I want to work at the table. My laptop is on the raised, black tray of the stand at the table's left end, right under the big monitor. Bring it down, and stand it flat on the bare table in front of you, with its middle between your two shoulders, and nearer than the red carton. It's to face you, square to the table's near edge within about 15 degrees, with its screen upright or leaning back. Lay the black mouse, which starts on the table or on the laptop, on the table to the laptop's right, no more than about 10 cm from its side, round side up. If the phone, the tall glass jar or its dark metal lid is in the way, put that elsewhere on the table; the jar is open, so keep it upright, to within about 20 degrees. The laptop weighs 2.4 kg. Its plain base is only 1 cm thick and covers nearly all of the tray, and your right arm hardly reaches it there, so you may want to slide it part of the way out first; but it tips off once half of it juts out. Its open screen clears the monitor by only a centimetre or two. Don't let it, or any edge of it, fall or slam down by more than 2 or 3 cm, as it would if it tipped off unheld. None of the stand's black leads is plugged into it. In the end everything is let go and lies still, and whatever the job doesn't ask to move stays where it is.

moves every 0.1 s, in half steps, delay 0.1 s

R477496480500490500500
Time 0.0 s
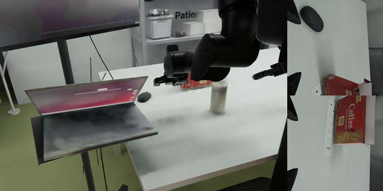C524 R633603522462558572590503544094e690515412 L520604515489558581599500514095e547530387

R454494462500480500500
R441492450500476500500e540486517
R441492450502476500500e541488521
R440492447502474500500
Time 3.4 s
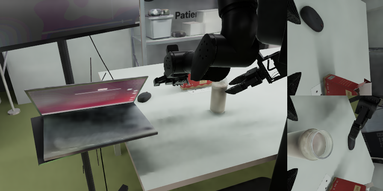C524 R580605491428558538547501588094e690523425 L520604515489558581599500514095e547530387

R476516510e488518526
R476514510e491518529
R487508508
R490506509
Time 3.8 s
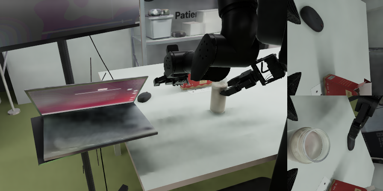C524 R576607493427557538547501588094e687526429 L520604515489558581599500514095e547530387

R491508507
R489508506
R487508506e497510520
R485506506e498510524
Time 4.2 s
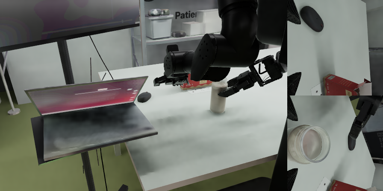C524 R574609494428557538547501588094e685528430 L520604515489558581599500514095e547530387

R490506509
R497504506502498498460
R500502502502500498460
R500500498500500500460
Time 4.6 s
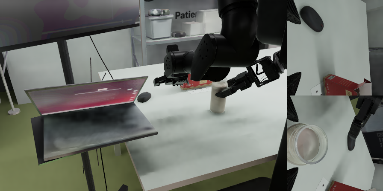C524 R573610495427557538547500588086e685529433 L520604515489558581599500514095e547530387

R500502498500500500472
R500502498500500500482
R500502498500500500482
R500502498498500500482
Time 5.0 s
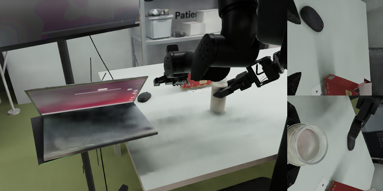C524 R572610495427557538547500588070e685529433 L520604515489558581599500514095e547530387

hold
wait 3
R512476502
R525452506
R546446518
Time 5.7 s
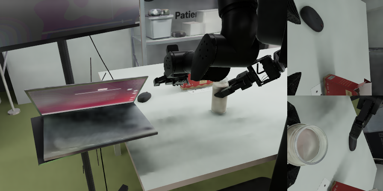C524 R574609494428559537546501589070e687528433 L520604515489558581599500514095e547530387

R556454528505502505490
R557472524
R557480522504504501490
R561482524
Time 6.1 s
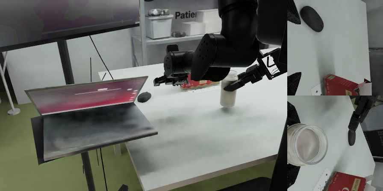C524 R585603497428559538547501588070e696523432 L520604515489558581599500514095e547530387

R569486526
R571488526
R570488528504502503490
R569490526
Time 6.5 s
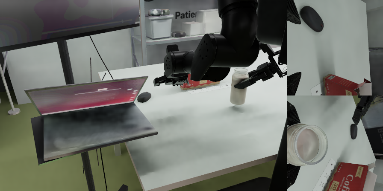C524 R599603501429558539549501587070e704517432 L520604515489558581599500514095e547530387

R571494524502504500490
R571494524
R571494526
R573494526
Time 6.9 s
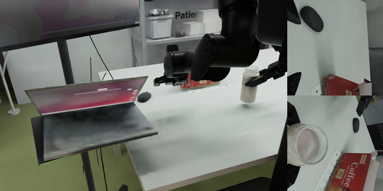C524 R613603505429558540550502586070e710511433 L520604515489558581599500514095e547530387

R573492526504502501490
R571492526
R569494524504502501490
R571494526
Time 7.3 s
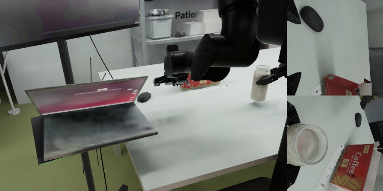C524 R628603508430558541551501586070e715506435 L520604515489558581599500514095e547530387

R571494526502502500490
R572494528
R569496526504502501490
R563498525
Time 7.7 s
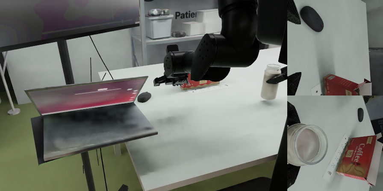C524 R642603512430558542553502585070e718502436 L520604515489558581599500514095e547530387

R536496518
R512490514
R496486510
R494488509
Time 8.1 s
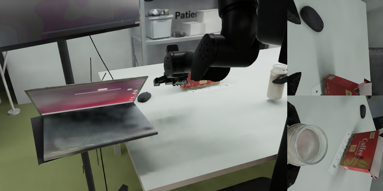C524 R649605513431559542553501585070e719501437 L520604515489558581599500514095e547530387

R494488509
R494488509
R497490508
R497494506
R497496504
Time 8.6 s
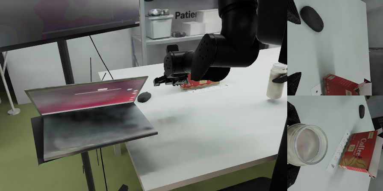C524 R649603514430558543553501585070e719501437 L520604515489558581599500514095e547530387

hold
hold
R497504518500518500490
R495508532500534500490
R489510533500538502490
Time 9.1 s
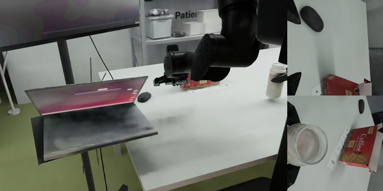C524 R649604517435558549560500580070e718502435 L520604515489558581599500514095e547530387

R487510530500534502490
R489506518500522502490
R489504514500518502490
R493510515500518500490
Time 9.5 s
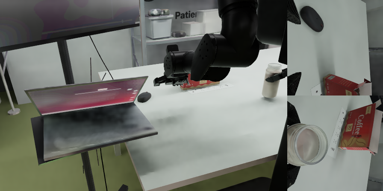C524 R648606523446557562575499566070e713507430 L520604515489558581599500514095e547530387

R490510513500516502490
R490506509500512502490
R495510503498508502490
R496514499
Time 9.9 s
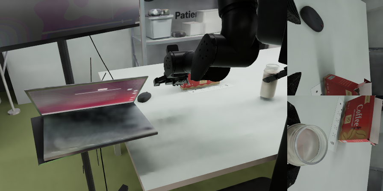C524 R647607525452557567581500558070e709510428 L520604515489558581599500514095e547530387

R496518499
R496516497
R496508497500502500524
R496504497500502500524
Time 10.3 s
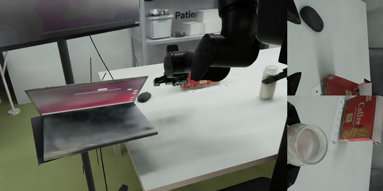C524 R647609526453557567582500557071e708511428 L520604515489558581599500514095e547530387

R497506495498500500522
R499510492498500500512
R500510490
R501508492
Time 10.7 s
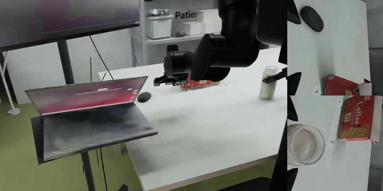C524 R647609526453557568582500557094e707512428 L520604515489558581599500514095e547530387

R501504496
R501504496
hold
hold
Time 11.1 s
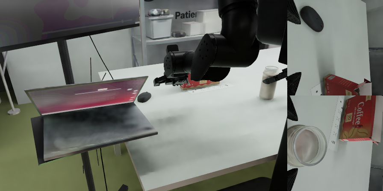C524 R647610526453557568582500557094e708511428 L520604515489558581599500514095e546530387

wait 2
R511482484 L475510514496508499500
R521462469 L453518529490514500500
R527460470 L440512533491512505500e416508541
R522458475 L443510537491514503500e412502544
R520450479 L442522535488518502500
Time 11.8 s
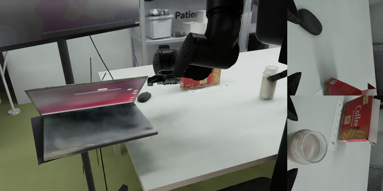C524 R649604521453557567582501557094e711505424 L513607520496562578600500506095e536532393

R517454483 L446514534491514503500
R512450488 L446514534491514503500
R507446495 L450520532490516500500
R504446499 L446514534492514501500
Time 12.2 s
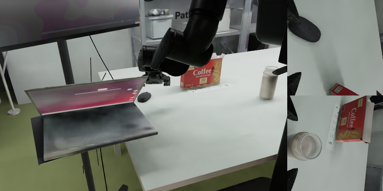C524 R652594518453557568582501557094e715497421 L503611525504568573600500494095e523532403

R504470499 L468506521496508501500
R504474501 L475506516496506501500
R504472503 L479510515494508501500
R502470502 L471506517496506501500
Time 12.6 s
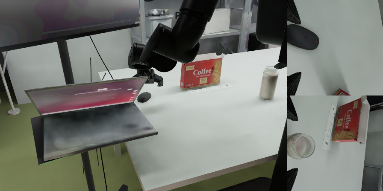C524 R652587517453557567582501557094e717491420 L496613529509571570599500487095e516531411

R504478501 L477504514496506501500
R504482503 L482506509
R503484505 L486504510498504502500
R501484504 L487506508
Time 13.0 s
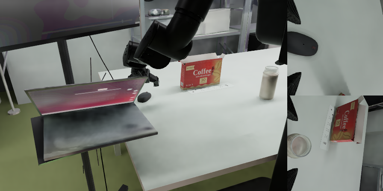C524 R652583517453557567582501557094e719488420 L492614532511573567599500484095e513530416

R502484502 L485504508498504500500
R502484502 L487504506496504499500
R502488502 L489502506
R501494504 L495502503
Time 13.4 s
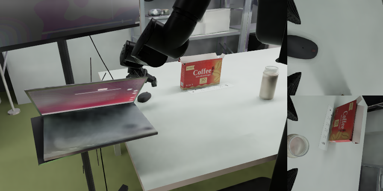C524 R652580517453557567582501557094e719486420 L490615533513574566598499482095e511529419

R501498504
R501498504
R501498504
R501498504
R501498504
R499498504
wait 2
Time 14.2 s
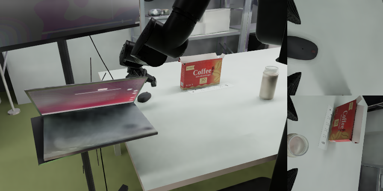C524 R652580517453557567582500557094e719486420 L490615533513574566598499481095e511529420

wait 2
L503522509
L506542515
L512544516
L508534513
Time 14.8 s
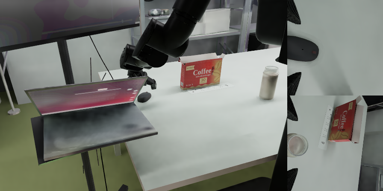C524 R652580517453557568582500557094e719486420 L490620535513574566598500481095e512529424

L502528511
L503526507
L505518505
L505514505
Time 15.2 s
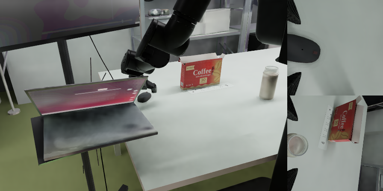C524 R652580517453557568582500557094e719486420 L490626536513574566598500481095e514530429

L503514505
L504516503
L506516503
L506516503
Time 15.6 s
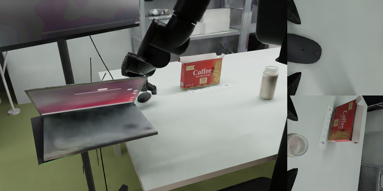C524 R652580517453557568582500557094e719486420 L490629537513574566598500481095e514530431

L506510503
L504504503500500500460
L504500503500500500460
L504500503500500500460
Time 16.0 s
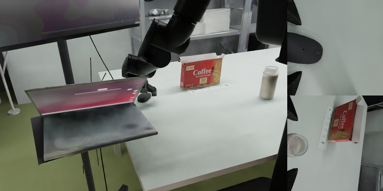C524 R652580517453557568582500557094e719486420 L490630537513574566598500481086e515530433

L504500503500500500464
L504500503500500500480
L504500501500500500480
L504500501500500500480
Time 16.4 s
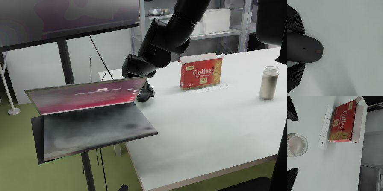C524 R652580517453557568582500557094e719486420 L490630537512574566598500481063e515530433

hold
hold
hold
hold
L513476496
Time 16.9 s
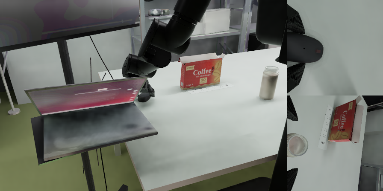C524 R652580517453557568582500557094e719486420 L491630537512574566598500481063e515530432

L526450492
L543450487502500500483
L556468483502500500483
L558484479500502498483
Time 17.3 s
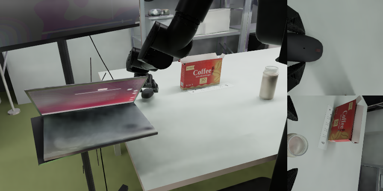C524 R652580517453557568582500557094e719486420 L497623536512575565598500482061e516531424

L560490482
L564494482
L572498480
L575500478
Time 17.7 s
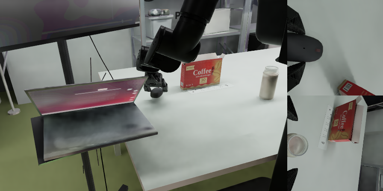C524 R652580517453557568582500557094e719486420 L510621532513574566598500481061e520533416

L575502478
L577500478
L577500478
L575500478
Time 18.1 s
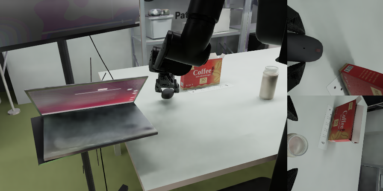C524 R652580518453557568582500557094e719486420 L524622528513574566598500481061e526534410

L575502478
L575500478
L577500478
L577500478
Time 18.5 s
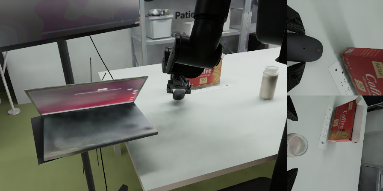C524 R652580518453557568582500557094e719486420 L538622524513574566598500481061e532535405

L549500486e504498488
L547500485e500498490
L551500484
L576500480
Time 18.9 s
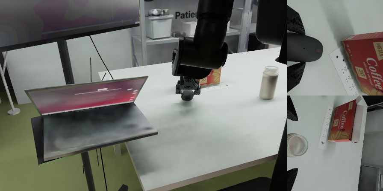C524 R652580517453557568582500557094e719486420 L549622521512574566598500481061e535535402

L579502479
L577500478e514498488
L577500478e510498491
L575500478
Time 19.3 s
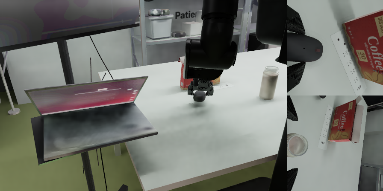C524 R652580517453557568582500557094e719486420 L564622516512575566598500482061e540535400

L574500480
L576500480
L549500488e498500502
L547502484e493500505
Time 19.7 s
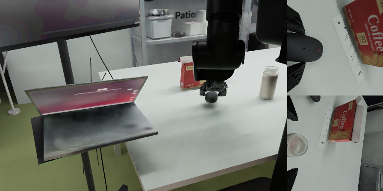C524 R652580517453557568582500557094e719486420 L578622513513574566598499481061e545535398

L551502486
L576500480
L577504478
L575506476e515504509
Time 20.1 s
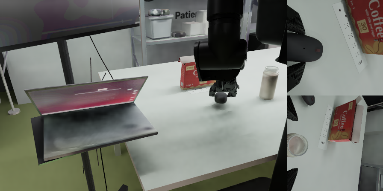C524 R652580517453557568582500557094e719486420 L589622510513574566598500481061e547535399

L569508477e506504513
L540504488
L530510493
L527514496
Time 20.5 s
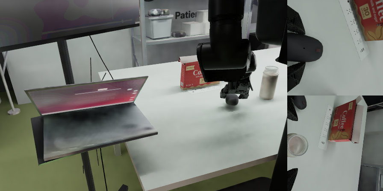C524 R652580518453557568582500557094e719486420 L600623506513574565598500481061e550536400

L532516493e496506522
L523514494e488506524
L514510498
L506512499
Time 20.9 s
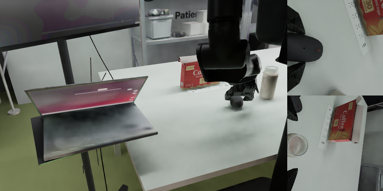C524 R652580517453557568582500557094e719486420 L605626505513574565598499481061e550537403

L502514500
L502516500e487504520
L504516501e482506523
L500516502
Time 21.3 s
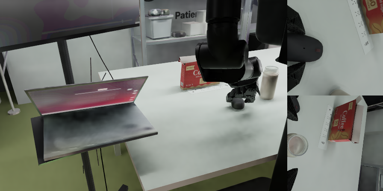C524 R652580517453557568582500557094e719486420 L607628504513575565598499481061e550537405

L498510502
L498508498500500502521
L497508495500500502521
L496506497500500500519e491502507
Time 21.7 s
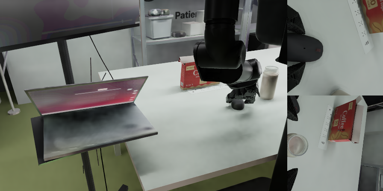C524 R652580518453557568582500557094e719486420 L607630504513574566598500481067e549538407

L498502500500500500509e491502507
L494504499
L498502500
hold
